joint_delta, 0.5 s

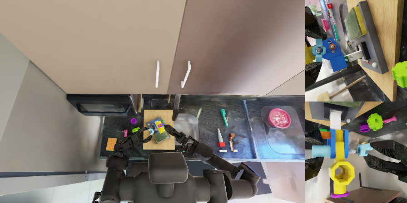R joints 0 -58 48 -119 53 2 -12, 374 -43 167, 63 76 -14, 14 7 99, 25. L joints 31 18 1 -132 164 -3 53, 330 64 165, 49 -79 -38, 86 38 33, 45. Camera 77 58 1347, 39 -1 -92, 0 -100 1

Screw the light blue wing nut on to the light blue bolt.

R500500500500500500500475 L498490486490485483492455
